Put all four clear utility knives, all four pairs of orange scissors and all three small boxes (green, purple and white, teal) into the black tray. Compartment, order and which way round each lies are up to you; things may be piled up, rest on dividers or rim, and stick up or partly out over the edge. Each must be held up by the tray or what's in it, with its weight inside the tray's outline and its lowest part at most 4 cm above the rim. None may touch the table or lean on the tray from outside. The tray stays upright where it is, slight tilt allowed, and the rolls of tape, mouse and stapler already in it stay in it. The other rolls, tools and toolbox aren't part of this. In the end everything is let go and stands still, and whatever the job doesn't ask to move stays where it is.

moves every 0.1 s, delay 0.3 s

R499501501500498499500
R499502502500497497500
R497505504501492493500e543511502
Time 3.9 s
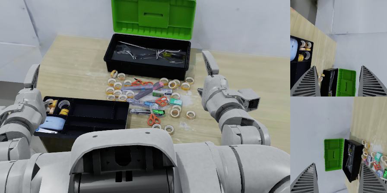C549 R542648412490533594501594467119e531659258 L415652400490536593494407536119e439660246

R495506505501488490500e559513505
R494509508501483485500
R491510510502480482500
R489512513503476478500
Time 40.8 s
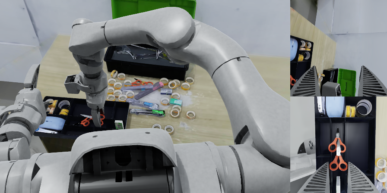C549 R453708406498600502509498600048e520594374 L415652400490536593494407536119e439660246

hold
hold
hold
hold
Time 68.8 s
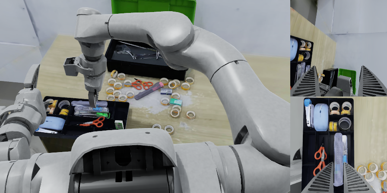C549 R447702421489599504508497600025e518599373 L415652400490536593494407536119e439660246

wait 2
R500505500
R500510500
R499516499
R499521500
R499519500
R499515500
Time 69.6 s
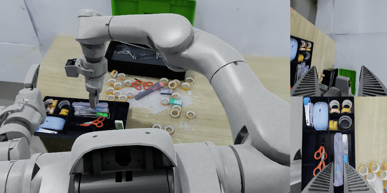C549 R448705421489599503509498600025e518601373 L415652400490536593494407536119e439660246

R499509501500500501514
R499504501500500501509
hold
hold
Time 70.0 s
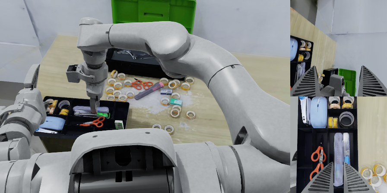C549 R447710420489599503509498600029e518604372 L415652400490536593494407536119e439660246

hold
hold
hold
hold
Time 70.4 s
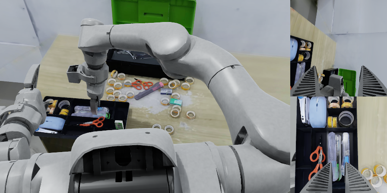C549 R447710421488599503509498600034e518604372 L415652400490536593494407536119e439660246

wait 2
R501496500
R502491500
R507482504501498499500
R512477507501497499500
R524479515502493499500
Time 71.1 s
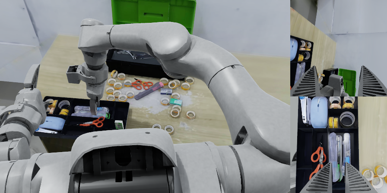C549 R447710420488599503509498600034e519603373 L415652400490536593494407536119e439660246

R535482523502489498500
R543488529503485498500
R546493532503483498500
R552496533503482497500
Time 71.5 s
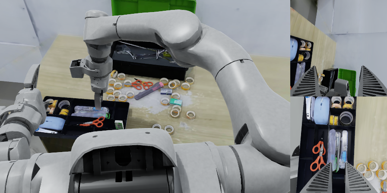C549 R456703424490599503499497600034e527597376 L415652400490536593494407536119e439660246

R553496535503480497500
R553497534502480497500
R552498533502481498500
R547502531502483498500
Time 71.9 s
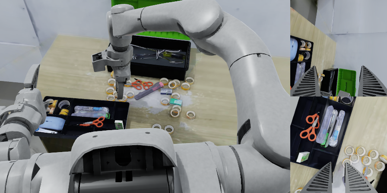C549 R475702437493600505472493596034e539592379 L415652400490536593494407536119e439660246

R544506528501485498500e514517499
R533511519500489498500
R525514513500492498500
R513511506500495499500
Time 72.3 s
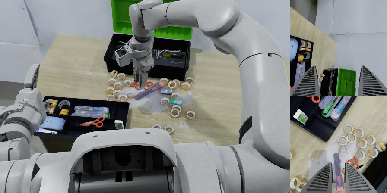C549 R494703449495600506448492585034e548593380 L415652400490536593494407536119e439660246

R507509501
R503504500
R503502501
R503500501
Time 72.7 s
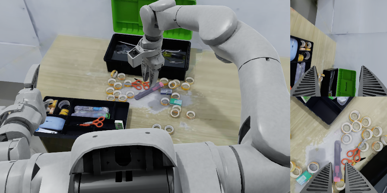C549 R500707452495600506442493581034e549599380 L415652400490536593494407536119e439660246

R502500501
R502500501
R502500502
R502500501
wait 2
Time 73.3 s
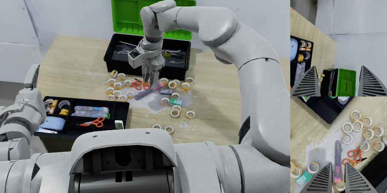C549 R500707453495600506442492581034e549599380 L415652400490536593494407536119e439660246

hold
hold
R502504501
R502508501499501500500
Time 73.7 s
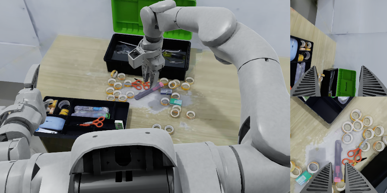C549 R500707453495600506441493581034e549600379 L415652400490536593494407536119e439660246

R502514500
R500518499498501501500
R498518499
R497517499
R496513498
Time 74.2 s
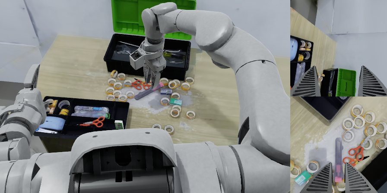C549 R502712454496600505443494582034e547604379 L415652400490536593494407536119e439660246

R496510498
R496507499
R497505499
R497504499
